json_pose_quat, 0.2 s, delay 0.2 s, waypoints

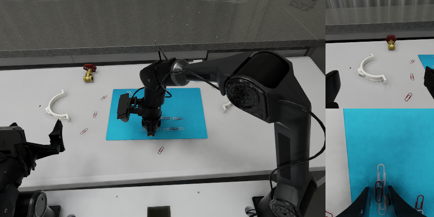R 261 18 17, -1 4 -100, 100 -2 -1, 16. L 181 295 150, 98 4 -19, 3 -100 -4, 100. Camera -148 -5 596, 64 -2 -76, -4 -100 0
{"right": {"position": [0.261, 0.018, 0.017], "rotation": [0.017, -0.715, -0.699, -0.009], "gripper": 0.016}, "left": {"position": [0.181, 0.295, 0.150], "rotation": [0.024, -0.771, -0.001, -0.636], "gripper": 0.100}}

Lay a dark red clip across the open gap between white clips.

{"right": {"position": [0.261, 0.017, 0.025], "rotation": [0.018, -0.714, -0.700, -0.009]}}
